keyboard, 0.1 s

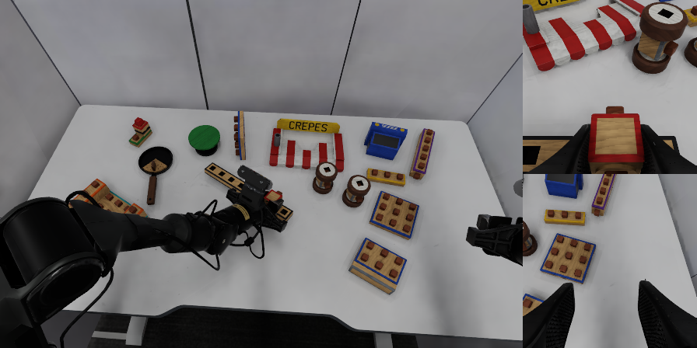R 358 426 199, 20 70 69, 98 -9 -19, 43. L 25 623 351, 52 58 62, 80 -8 -60, 31. Camera 695, 0 83 56, 100 0 0

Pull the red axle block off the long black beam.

R> d2 r4 w5 i1 q1 l3 x1 L> a9 r11 s3 k3 q1 l1 x31
